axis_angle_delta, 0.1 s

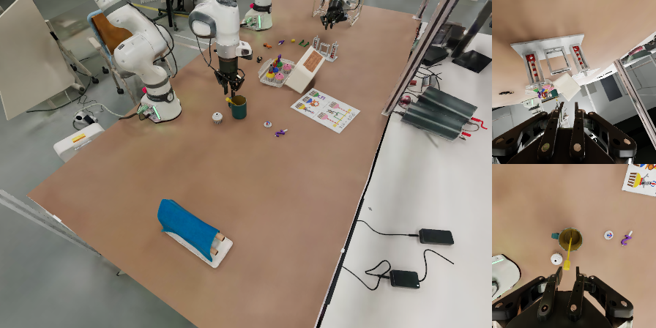R 339 -430 177, 0 -8 -100, 100 -2 0, 34. L 513 365 166, 16 -94 -29, 94 5 34, 25. Camera 861 -1148 858, -32 50 -81, 86 50 -3

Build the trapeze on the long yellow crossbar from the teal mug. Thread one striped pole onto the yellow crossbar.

right position: -0.1 0.0 -0.1; rotation: 0.02 0.84 -0.54 0.3
left position: 3.1 0.8 -1.2; rotation: -0.51 0.80 0.32 12.7; gripper: 2.5
